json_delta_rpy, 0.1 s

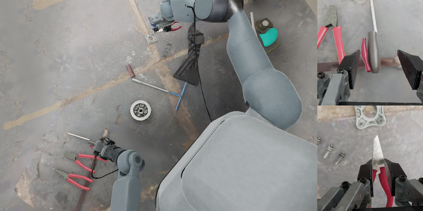R 555 -456 81, 18 -8 -98, 86 -47 20, 17. L 393 225 97, 63 22 -75, 31 -95 -2, 52. Camera 156 46 1332, 11 -13 -98, -76 -65 0

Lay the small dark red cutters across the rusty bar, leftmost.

{"right": {"position": {"x": -6.3, "y": 11.6, "z": 2.0}, "rotation": {"roll": 0.0, "pitch": 0.3, "yaw": -4.1}, "grip": 0.00}, "left": {"position": {"x": -2.2, "y": -7.7, "z": 2.6}, "rotation": {"roll": 0.6, "pitch": 0.1, "yaw": -2.5}, "grip": 0.57}}
